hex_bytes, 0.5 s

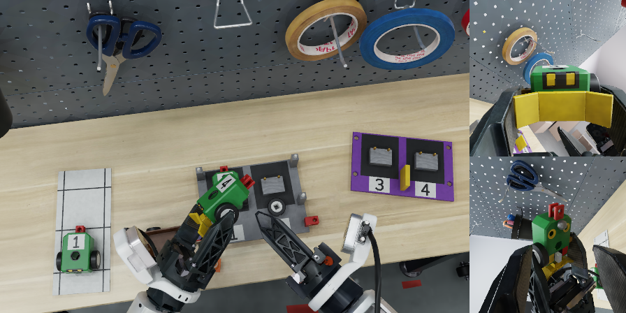R 36 598 138, -69 4 73, 15 99 9, 49. L -19 603 155, 52 -35 78, 32 -76 -56, 58. Camera 787, 0 94 35, 100 0 0

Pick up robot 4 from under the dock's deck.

8197FF7BA6868708B86677AD80781773B69BC3D6B9
